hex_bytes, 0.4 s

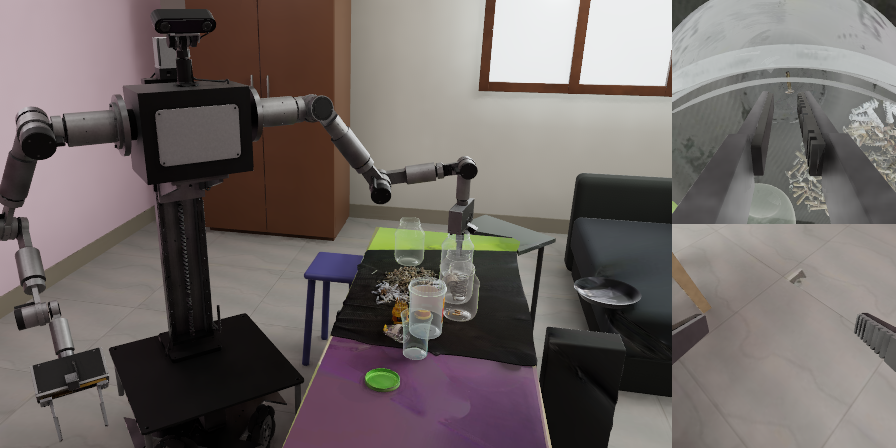R -582 908 1118, 40 64 -66, -86 1 -51, 92. L 415 776 1840, 1 100 0, -44 0 -90, 15. Base. Camera 860, 0 34 94, 100 0 0

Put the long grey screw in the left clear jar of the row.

8008008008008008000007EE7FB55080B7EB819D42800800800
